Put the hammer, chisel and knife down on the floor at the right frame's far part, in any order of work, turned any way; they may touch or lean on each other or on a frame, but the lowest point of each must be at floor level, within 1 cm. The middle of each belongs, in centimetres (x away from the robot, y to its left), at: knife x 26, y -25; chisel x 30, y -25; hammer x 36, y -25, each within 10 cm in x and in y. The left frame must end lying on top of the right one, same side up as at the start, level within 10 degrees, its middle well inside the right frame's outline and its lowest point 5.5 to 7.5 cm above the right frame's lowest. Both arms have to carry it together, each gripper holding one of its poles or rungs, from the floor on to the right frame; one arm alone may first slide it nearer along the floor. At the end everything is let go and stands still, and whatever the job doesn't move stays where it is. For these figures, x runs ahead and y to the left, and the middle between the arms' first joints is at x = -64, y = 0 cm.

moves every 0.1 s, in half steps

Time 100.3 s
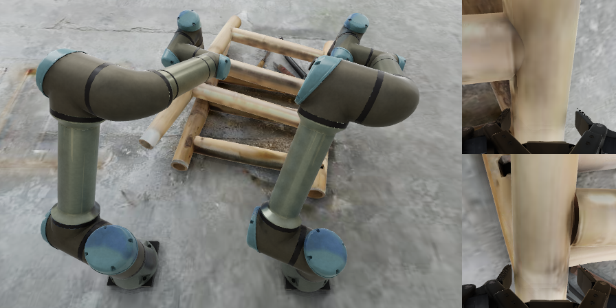C559 R600711473494598517407488536087 L466709482501596529409488541087

R506468500 L506468502
R508460499 L508460501
R508460499 L506460500
R508460501 L506458500
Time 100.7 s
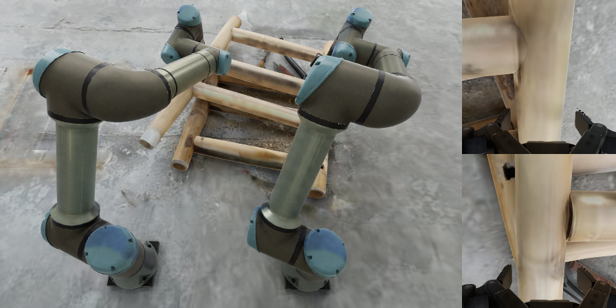C559 R601705473494598517407488536087 L467704481501596529409488541087

R506472500 L504470502
R506472500 L506470502
R506468500 L506468502
R506460500 L506460500
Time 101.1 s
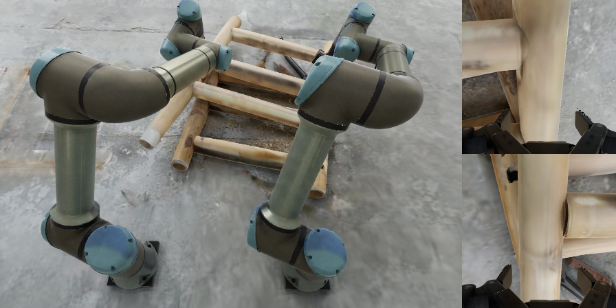C559 R601701473494598517407488536087 L467699481501596529409488541087

R506460500 L506458502
R506460500 L506460500
R506472500 L504470502
R504484502 L502484500
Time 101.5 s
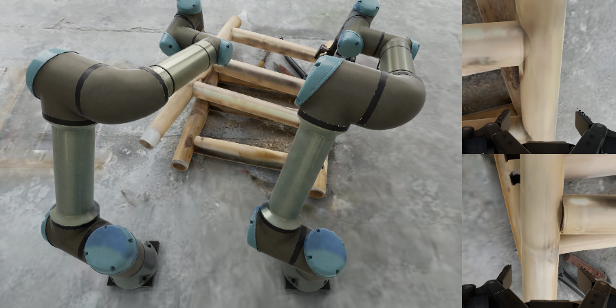C559 R602696472494598517407488536087 L468694481501596529409488541087

R504494500 L502490502
R502494500 L502492502
R502494500 L502494502
R502494500 L502494502
R502496500 L502494500
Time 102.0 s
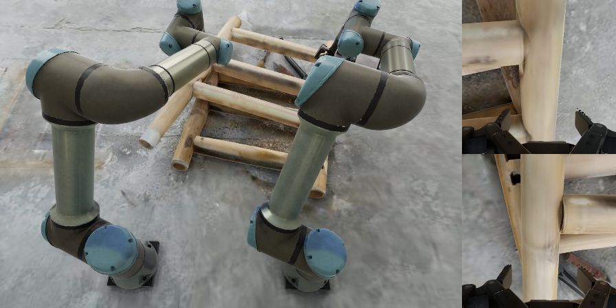C559 R602695472494598517407488536087 L468694481501596529409488541087

L500496500
hold
hold
hold
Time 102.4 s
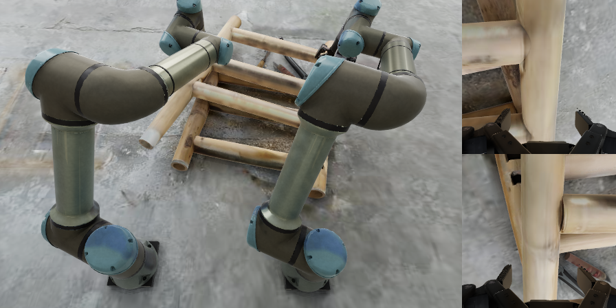C559 R602695472494598517407488536087 L468693481501595530409488541087

hold
hold
hold
hold
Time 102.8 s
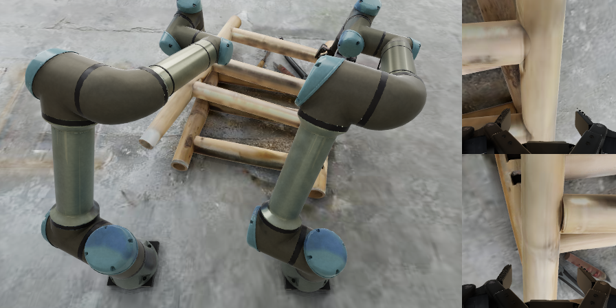C559 R602695472494598517407488536087 L468693481501595530409488541087

hold
hold
hold
hold
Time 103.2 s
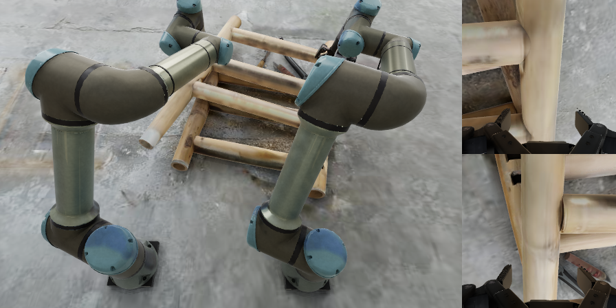C559 R602695472494598517407488536087 L468693481501596530410488541087

hold
hold
hold
hold
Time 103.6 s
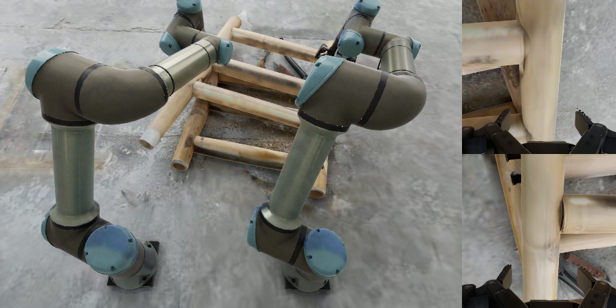C559 R602695472494598517407488536087 L468693481501596530409488541087

done
